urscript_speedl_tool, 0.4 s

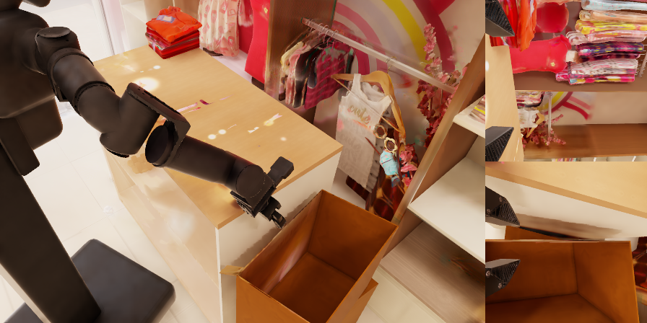R 108 901 677, 28 91 31, 74 0 -68, 44. L -702 736 1470, 97 -20 15, 15 0 -99, 103. Camera 1457, 1 70 72, 100 -2 0

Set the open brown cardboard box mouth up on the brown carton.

speedl(in_tool([-0.002, 0.000, 0.001, 0.00, 0.00, 0.00]), a=5) # right
rq_move(145) # right
speedl(in_tool([0.000, 0.000, 0.000, 0.00, 0.00, 0.00]), a=5) # left
rq_move(1) # left
